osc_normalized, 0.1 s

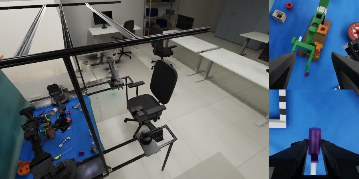R -30 88 76, 26 7 -96, 69 -71 13, 15. L 82 137 330, 18 -72 -67, -97 -24 0, 47. Camera -346 1033 1182, -32 -70 -63, -91 42 0

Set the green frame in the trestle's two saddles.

[-0.036, 0.014, 0.040, -0.006, 0.007, 0.110, 0.99, 0.000, 0.000, 0.000, 0.000, 0.000, 0.000, -0.45]
